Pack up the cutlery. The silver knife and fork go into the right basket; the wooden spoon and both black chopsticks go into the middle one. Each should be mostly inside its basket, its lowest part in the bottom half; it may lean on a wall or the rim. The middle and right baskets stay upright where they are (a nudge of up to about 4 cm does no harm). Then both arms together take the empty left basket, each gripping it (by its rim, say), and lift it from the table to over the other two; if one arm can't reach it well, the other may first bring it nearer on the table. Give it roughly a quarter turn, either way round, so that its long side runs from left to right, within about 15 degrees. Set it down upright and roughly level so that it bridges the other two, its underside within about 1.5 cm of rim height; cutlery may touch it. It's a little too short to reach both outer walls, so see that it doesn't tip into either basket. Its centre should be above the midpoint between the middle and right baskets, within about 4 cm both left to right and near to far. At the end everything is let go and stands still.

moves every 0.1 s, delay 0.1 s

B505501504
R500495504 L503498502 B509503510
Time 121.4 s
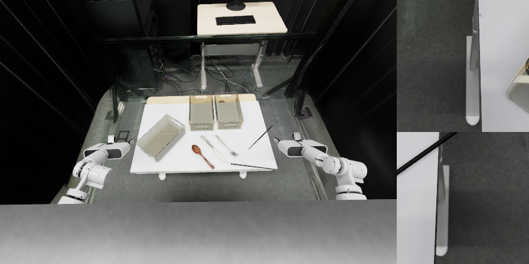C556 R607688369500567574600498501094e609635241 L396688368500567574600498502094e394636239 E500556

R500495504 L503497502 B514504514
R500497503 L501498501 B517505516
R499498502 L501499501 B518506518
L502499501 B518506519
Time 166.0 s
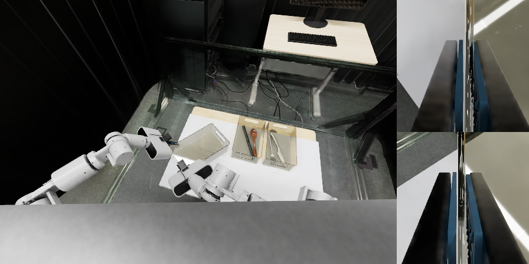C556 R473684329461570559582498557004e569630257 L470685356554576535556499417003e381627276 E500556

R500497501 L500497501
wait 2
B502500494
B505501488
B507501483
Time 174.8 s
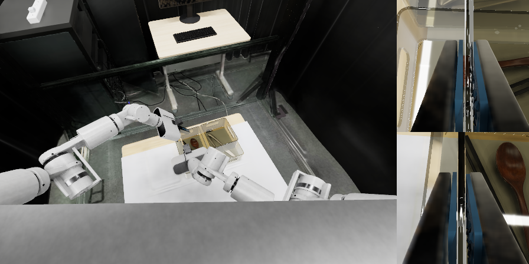C556 R481683352476570567593498536003e563620269 L484684380562576521534498406003e401605305 E500556

R501512500e502498507 L501511500
R501507500e503498508 L501507500
R500502501 L501502500
hold
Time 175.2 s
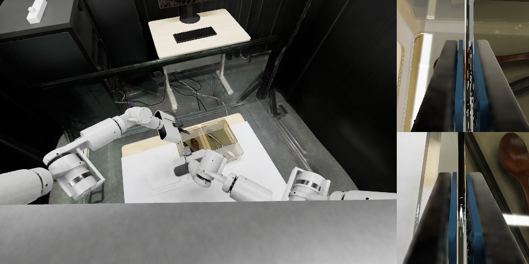C556 R481687352476570567593498536003e563620271 L484688380561576521534498406003e403606305 E500556

hold
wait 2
R500500500500500500528 L500500500500500500528
R501500500500500500528 L500501500500500500528
R500500500500501501519 L499501500500500500520
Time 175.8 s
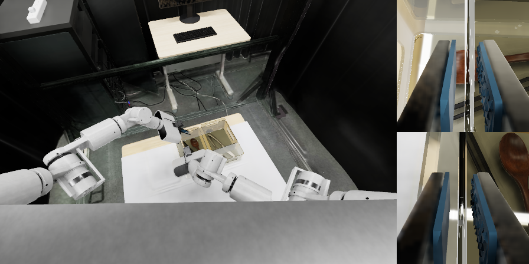C556 R482687352476571567593497536017e563619271 L484688380561576521535498406017e403606305 E500556

R500500500500500500506 L500500500500500500507
hold
hold
hold
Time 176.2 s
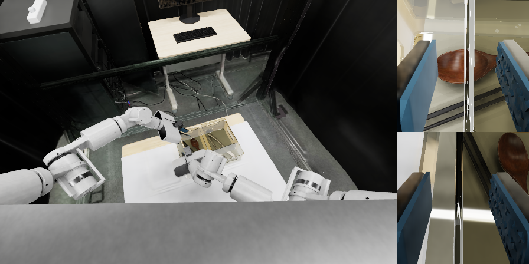C556 R482687352476570567593497536030e563620271 L484688380561576521535498406031e403606305 E500556

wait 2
R501495499 L498495499
R501490497 L496489499
R504473491 L490472497
R506457485 L486457495
R505464487 L486464496
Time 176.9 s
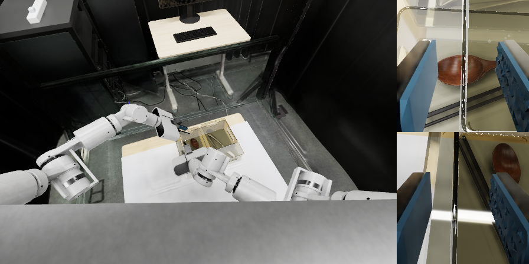C556 R483678351476570567593496537030e565621271 L483678379562575521535497406031e398606304 E500556

R503477491 L490476497
R502489495 L495489499
R501499499e503499505 L498497500
Re502498506
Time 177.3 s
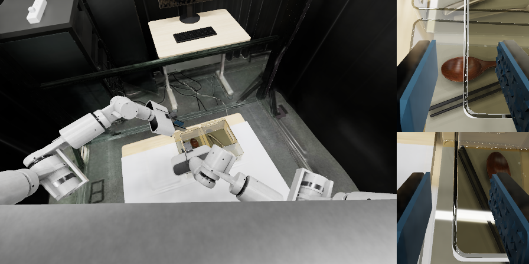C556 R484670347476570567593497537030e567622270 L480669378562575522535498406031e391606304 E500556

hold
hold
hold
hold
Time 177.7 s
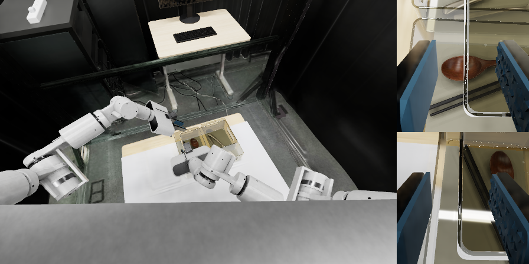C556 R483669347476570567593497537030e567621271 L480669378562575522535498406031e391606304 E500556

hold
hold
hold
hold
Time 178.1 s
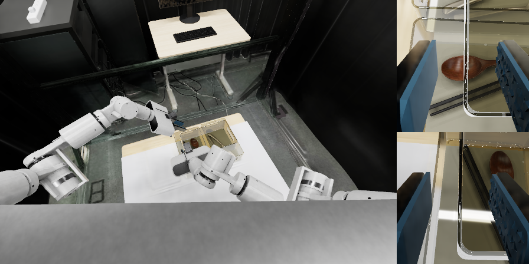C556 R483669347476570567593497537030e567621271 L480669378562575522535498406031e391606304 E500556

hold
hold
hold
hold
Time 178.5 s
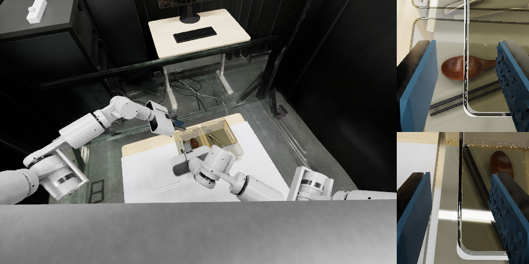C556 R483669347476570567593497537030e567621271 L480669378562575522535498406031e391606304 E500556

hold
hold
hold
hold
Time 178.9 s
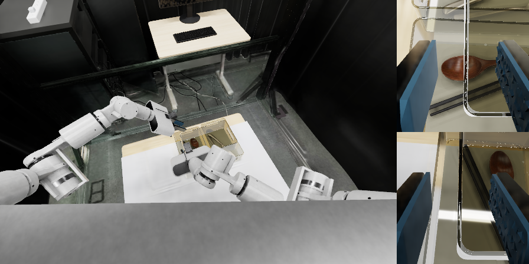C556 R483669347476570567593497537030e567621271 L480669378562575522535498406031e391606304 E500556

done
